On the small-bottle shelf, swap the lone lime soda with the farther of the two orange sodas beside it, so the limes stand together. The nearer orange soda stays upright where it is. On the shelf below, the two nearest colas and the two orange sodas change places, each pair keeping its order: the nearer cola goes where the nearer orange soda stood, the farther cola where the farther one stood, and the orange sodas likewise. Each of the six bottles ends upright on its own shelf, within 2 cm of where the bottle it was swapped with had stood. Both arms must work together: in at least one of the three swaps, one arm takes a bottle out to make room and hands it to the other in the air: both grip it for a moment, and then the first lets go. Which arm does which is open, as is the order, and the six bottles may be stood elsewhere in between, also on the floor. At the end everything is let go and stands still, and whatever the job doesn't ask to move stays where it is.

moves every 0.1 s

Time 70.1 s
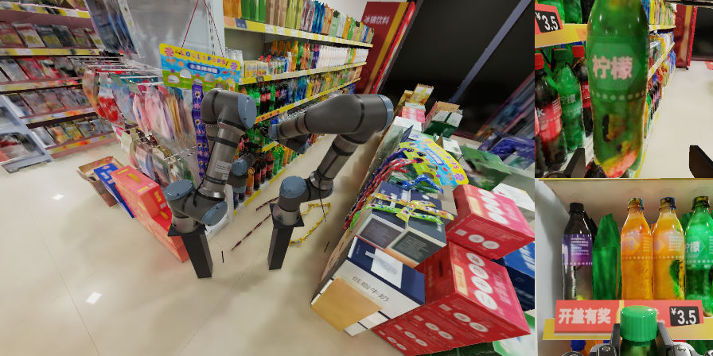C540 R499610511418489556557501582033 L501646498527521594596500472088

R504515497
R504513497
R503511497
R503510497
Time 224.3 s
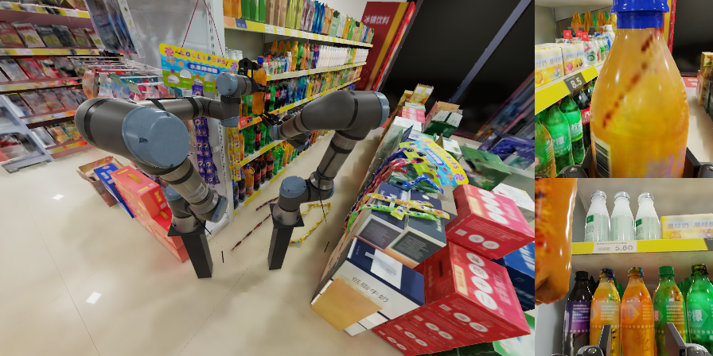C540 R502589515420461546549500587049 L499552496537519591593500462069

R539440481500502500500
R539434473500503500500
R538429466500504500500
R535426459500504500500
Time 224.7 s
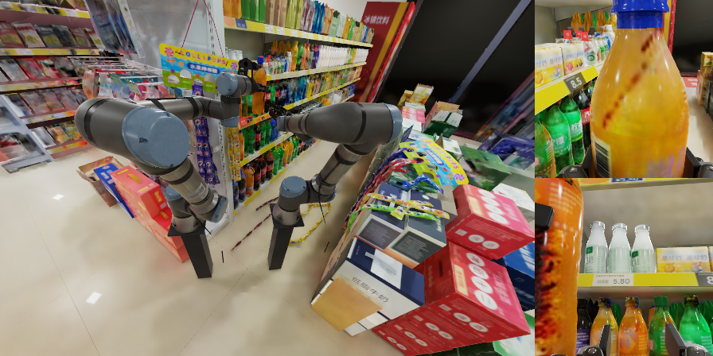C540 R511574509421461547551500586049 L499552496537519591593500462069

R526443466500503500500
R524442463501503500500
R521441462500503500500
R520434458500504500500
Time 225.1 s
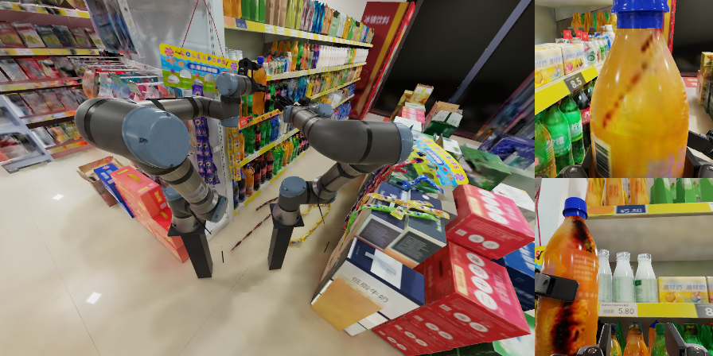C540 R518559501422461550554500584049 L499552496537519591593500462069

R508429460
R497426462500501500500
R481428470500499500500
R468432476500497500500
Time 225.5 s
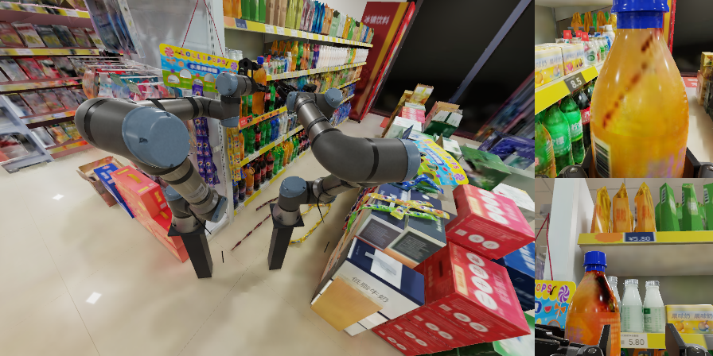C540 R518542492423462551555500584049 L499552496537519591593500462069

R460437482500496500500
R456440486500495499500
R461451490500496499500
R468461492500496499500
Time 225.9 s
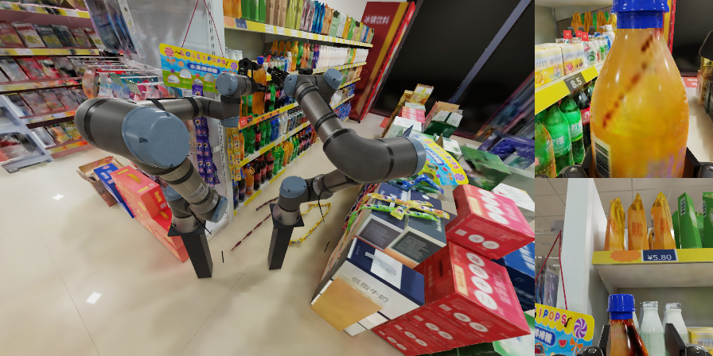C540 R508527489421462548552500586049 L499552496537519591593500462069

R478475495
R487485497
R493492499
R497496499
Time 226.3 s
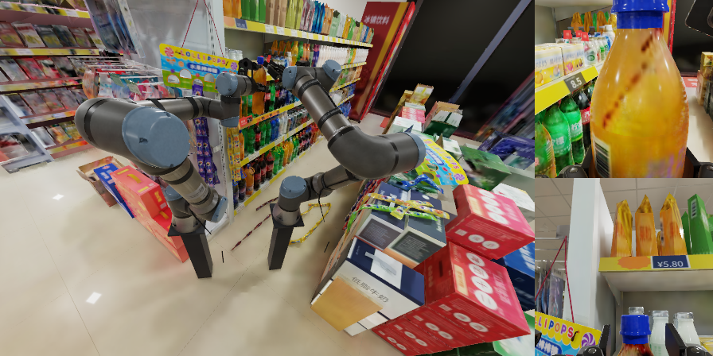C540 R504523488420462546550500587049 L499552496537519591593500462069

R499498500
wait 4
R497500502
R494500504
R491500505
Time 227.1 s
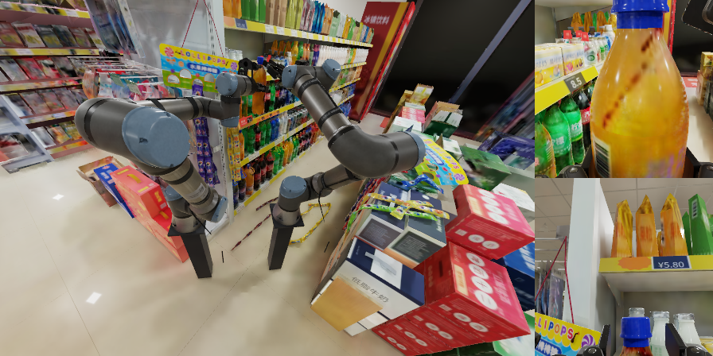C540 R503522488420462546550500587049 L499552496537519591593500462069

R490501506
R490501506
R490501505
R491501505
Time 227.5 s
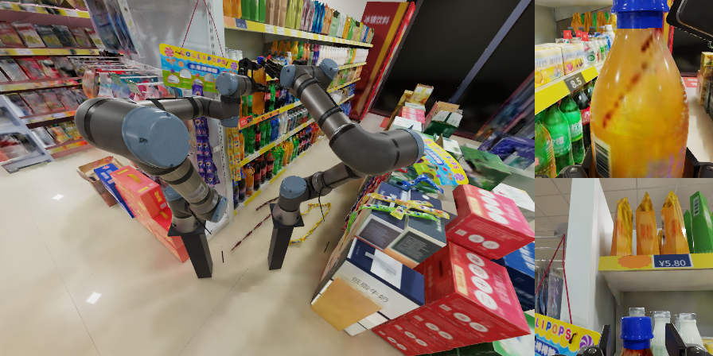C540 R501523490420462546550500587049 L499552496537519591593500462069

R492500504
R493500504
R494500504
R494500504
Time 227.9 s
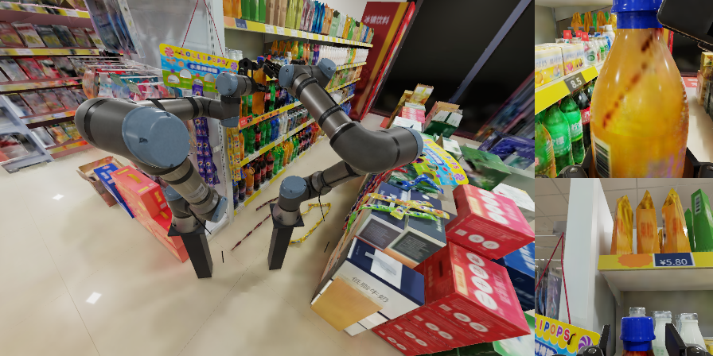C540 R499523491420462546550500587049 L499552496537519591593500462069

R495500503
R495500503
R496500502
R496500502
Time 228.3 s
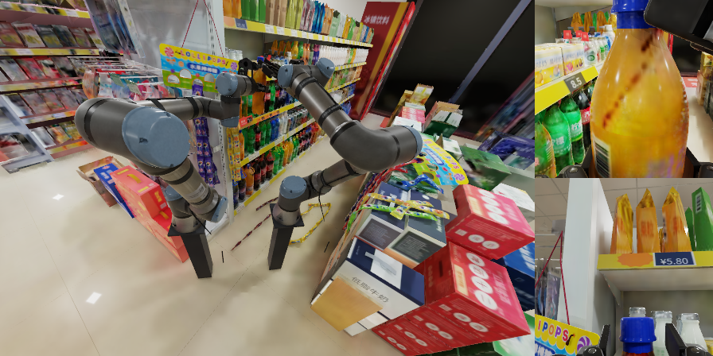C540 R498523491420462546550500587049 L499552496537519591593500462069

R496501502
R496501502
R496501502
R497500502
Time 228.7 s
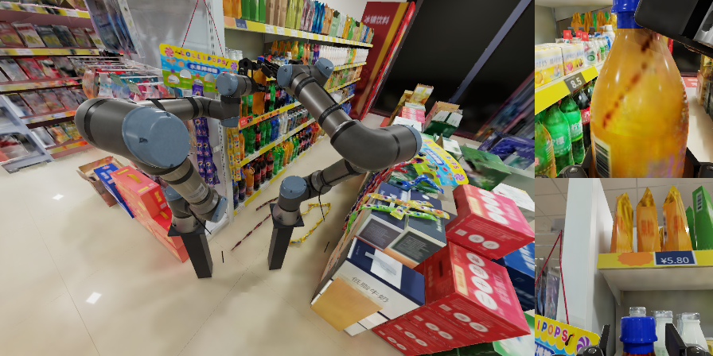C540 R497523492420462546550500587049 L499552496537519591593500462069

R497500502
R497500502
R497500502
R497500502
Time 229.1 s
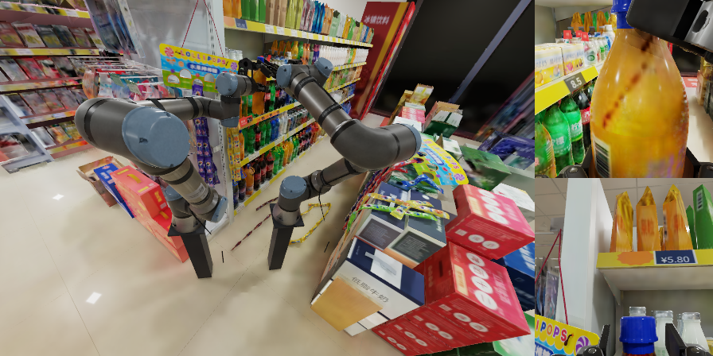C540 R496523492420462546550500587049 L499552496537519591593500462069

R497500502
R498500501500500500460
R499499501500500500460
R499499500500500500460
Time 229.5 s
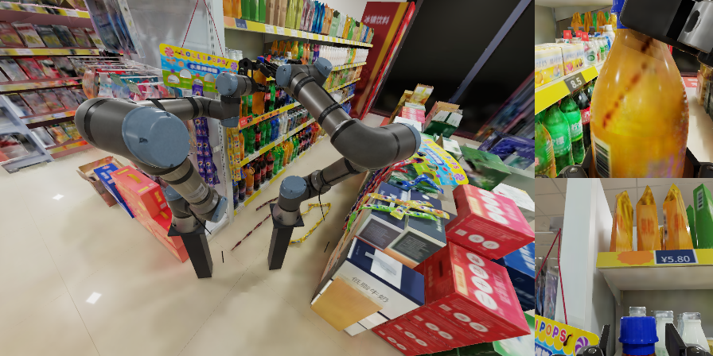C540 R495523493420462546550500587045 L499552496537519591593500462069

hold
R500500500500500500460
R500500500500500501467
R500500500500500501468
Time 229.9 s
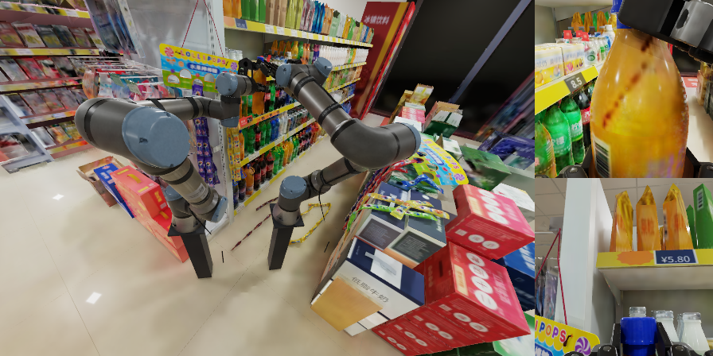C540 R495523493420462546550500587032 L498552496537519591593500462069

R500500500500500501468
hold
hold
hold
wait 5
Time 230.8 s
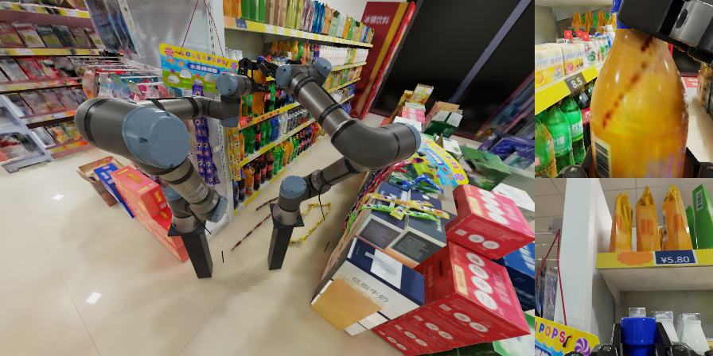C540 R495523493420462547550501587032 L498552496537519591593500462069

L500500500500500500519
L500500500500500500519
L500500500500500500519
L500500500500500500519
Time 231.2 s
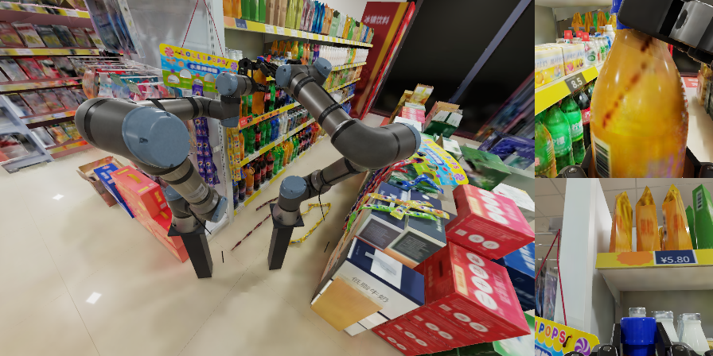C540 R495523493420462547550501587032 L498552496537519591593500462077

L501500500500500500518
hold
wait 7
R502502504 L498500497
R503505508 L497500494
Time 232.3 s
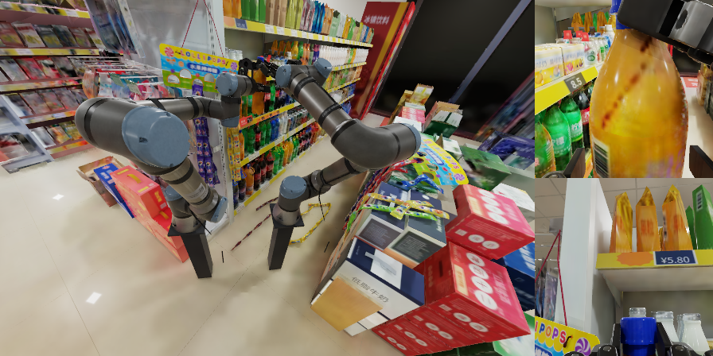C540 R495523493420462546550501587032 L499551496537519591593500462088

R505507512 L496500491
R506510516 L495501488
R507511519 L494502487
R508512520 L494502486
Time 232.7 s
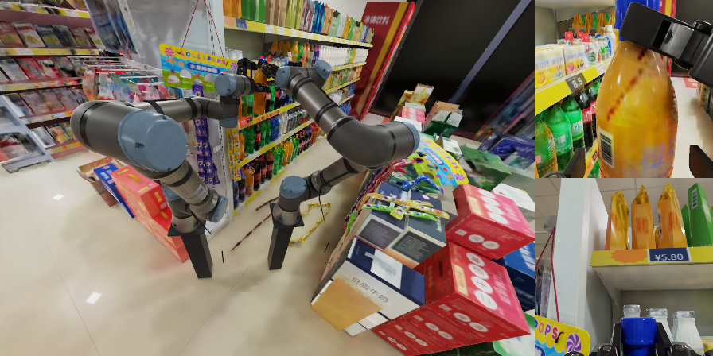C540 R497524496420462546550500587032 L498551493537519591593500462088

R508513520 L494502487
R508514519 L495502489
R508515519 L496501490
R508516518 L496501492
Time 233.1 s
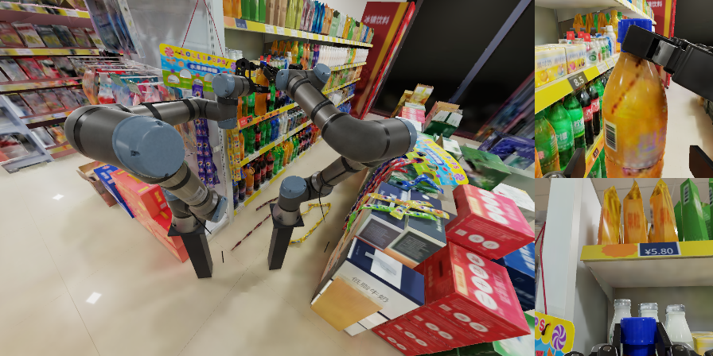C540 R499527501420462546550500587032 L496551491537519591593500462088

R508517517499499499490 L497501494
R508518517 L498502495
R508519516 L499502497
R508520515 L499502498
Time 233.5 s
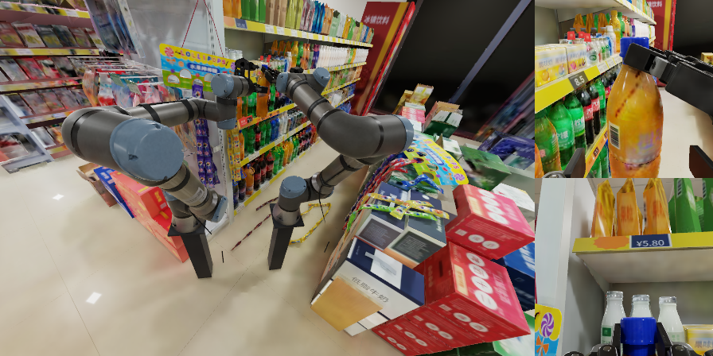C540 R501532505420462546549501587032 L496551490537519591593500462088

R508520515 L499502498
R507520515500499500490 L499502499
R507520515 L499501499
R507520515
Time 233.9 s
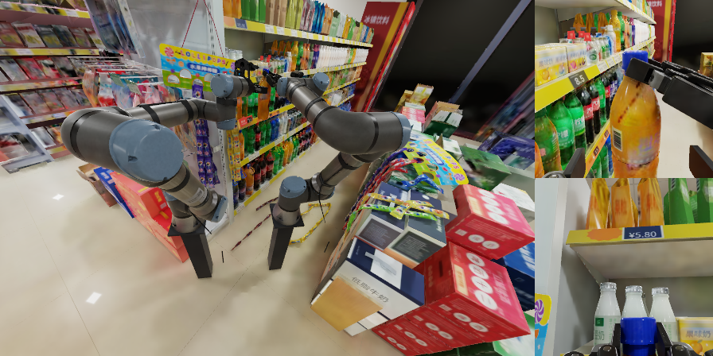C540 R503536508419462545549501587032 L496551489537519591593500462088

R505520514
R504521513
R502522512
R502523512
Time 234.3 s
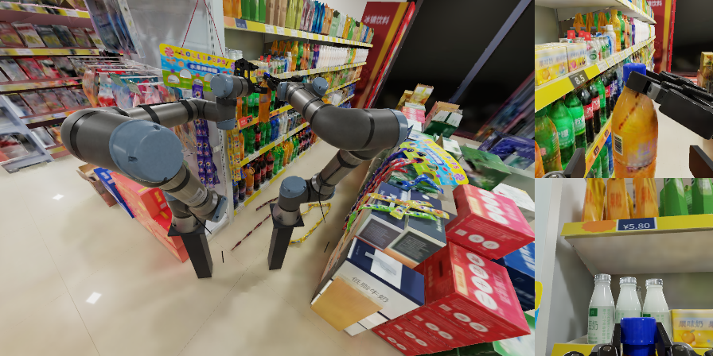C540 R504541511419462545549500587032 L496552489537519591593500462088

R501523512
R501523512
R500523512
R500523512
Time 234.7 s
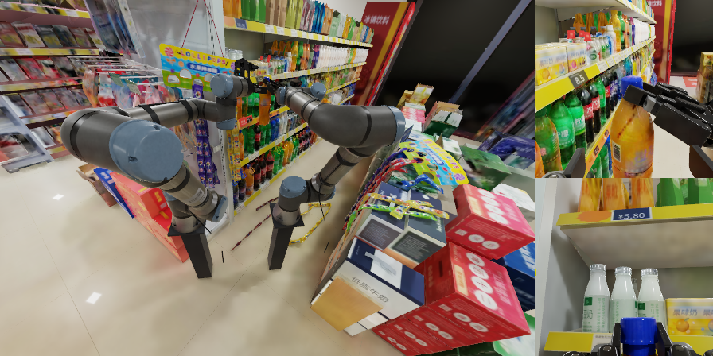C540 R504546514419462545549500587032 L496552489537519591593500462088

R499523511
R499523511
R498524510500501500490
R497524510
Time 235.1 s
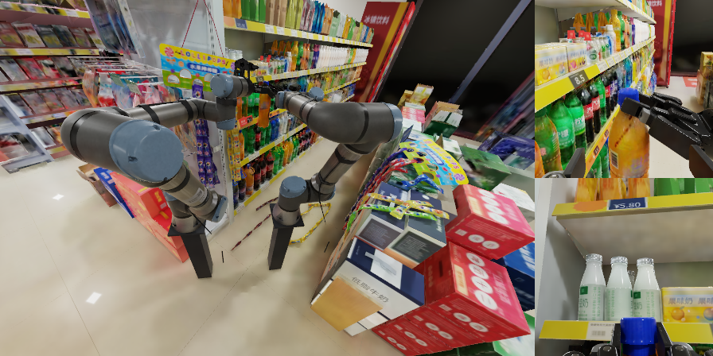C540 R504552516419462545549500587032 L496552489537519591593500462088

R497524510
R496524510500502500490
R496524510
R496524510
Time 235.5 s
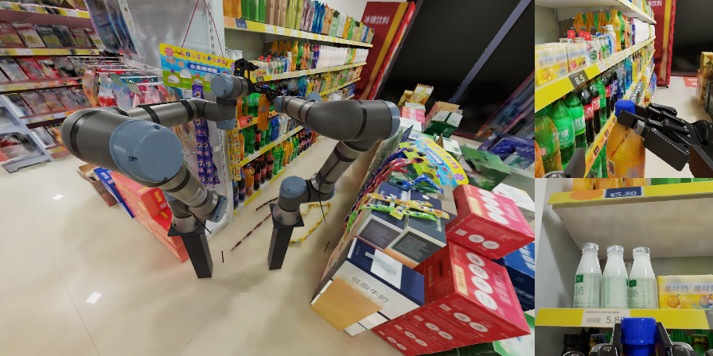C540 R503557519420462546550500587032 L496552489537519591593500462088

R496524510499502500490
R496524509
R496523509
R496523509500502500490
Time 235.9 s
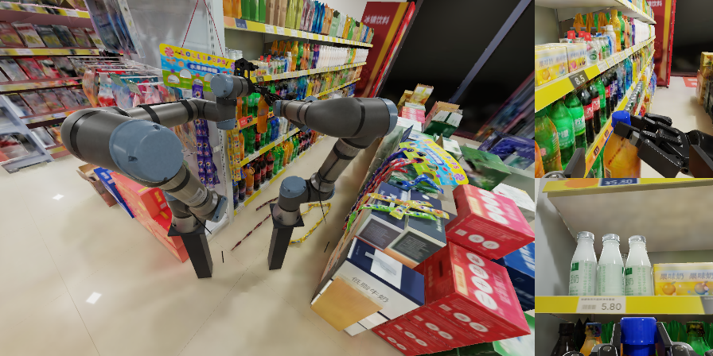C540 R502563521420463547551501586032 L496551489537519591593500462088

R496523510
R496524510
R496524510
R496524510500502500490
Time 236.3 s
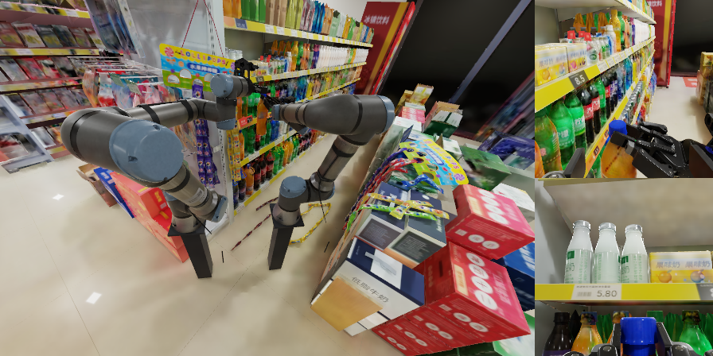C540 R501568523421462548552501586032 L496551489537519591593500462088

R496524509
R496524509
R496524509
R496524510500502500490
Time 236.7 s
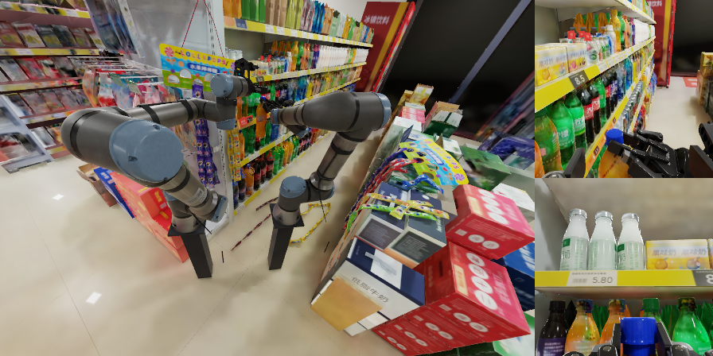C540 R500574525421462549553501585032 L496551489537519591593500462088

R496524510
R496524510
R496524510
R496523509500502500490
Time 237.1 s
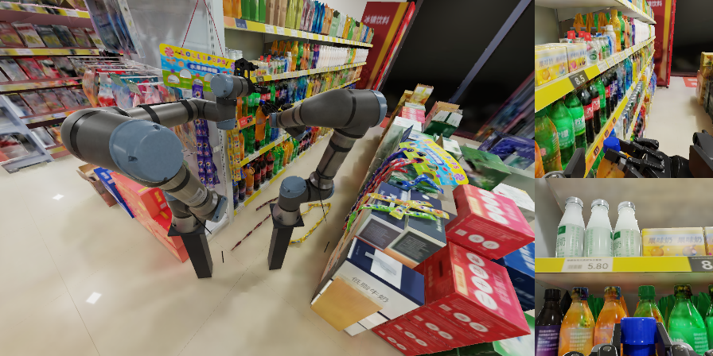C540 R499579527422462550554500584032 L496551489537519591593500462088

R496523509
R496523509
R496524509
R496524509499502500490
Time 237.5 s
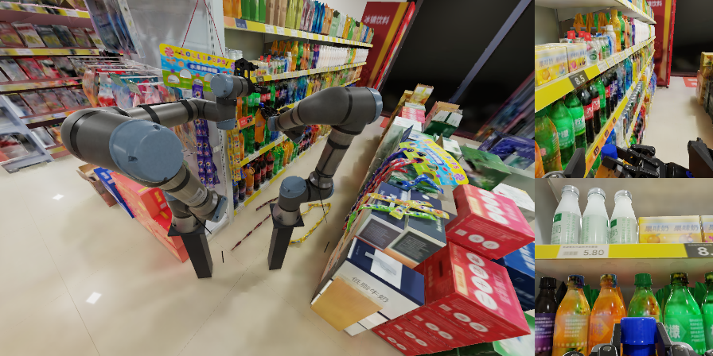C540 R499585529423462551555500584032 L496551489537519591593500462088

R496524509
R496524509
R496524509
R496524509
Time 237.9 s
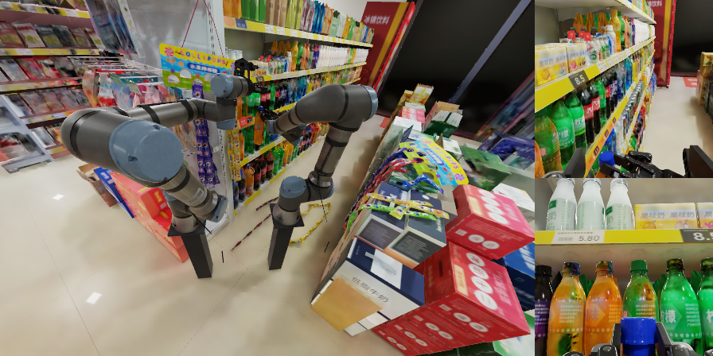C540 R498590531423463552556501583032 L496551489537519591593500462088

R496524509
R496524509500501500490
R496524509
R496524509
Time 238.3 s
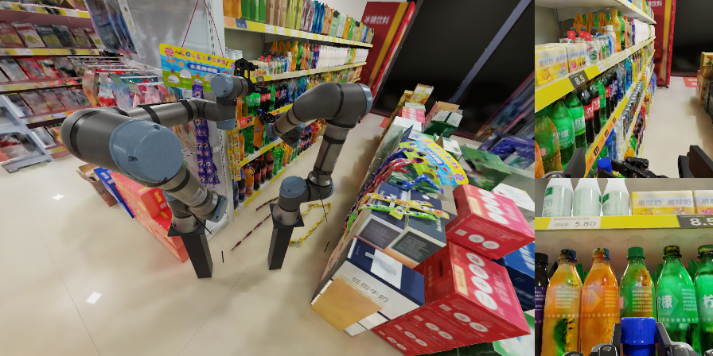C540 R497596533423463552556501583032 L496551489537519591593500462088

R496525509
R496525508
R496525508500501500490
R497524508
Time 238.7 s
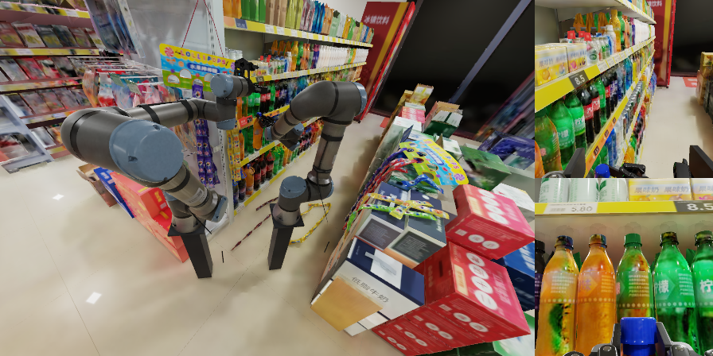C540 R496601535424462553556501583032 L496551489537519591593500462088

R497524508
R497524508
R497524508
R496524508
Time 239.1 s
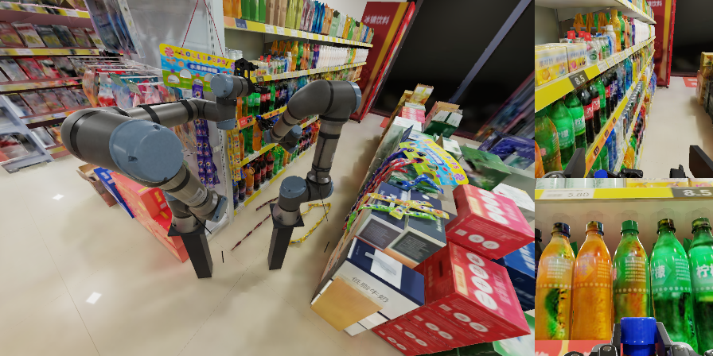C540 R495607537424462553557501582032 L496551489537519591593500462088

R496525508
R496525508
R496525508
R497525508500501500490
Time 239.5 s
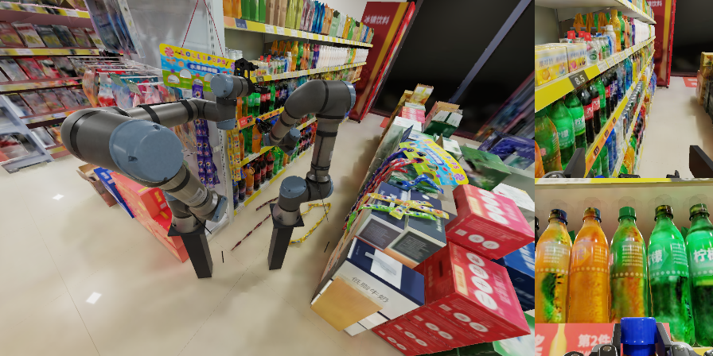C540 R494613539424462553557501582032 L496551489537519591593500462088

R497524508
R497524508
R497524508
R496525508
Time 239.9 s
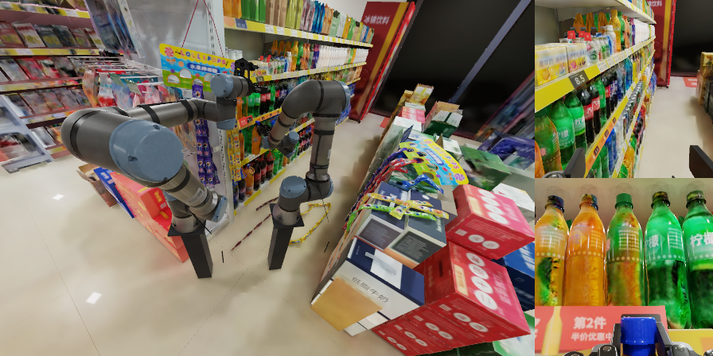C540 R494618541424462553557501582032 L496551489537519591593500462088

R496525508
R496524509
R496523509
R496523509
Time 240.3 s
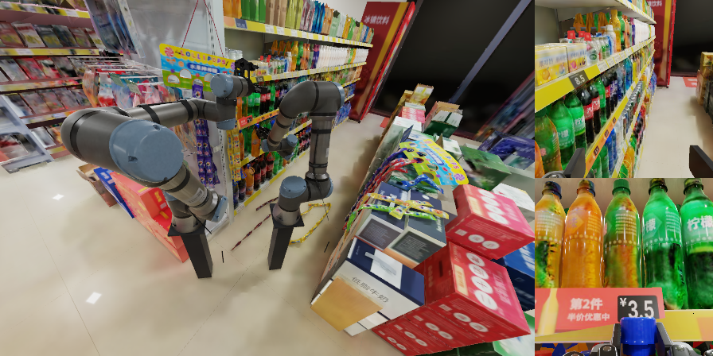C540 R493624543424462554557501582032 L496551489537519591593500462088

R496523508
R496523508
R494522510500501500490
R492520511
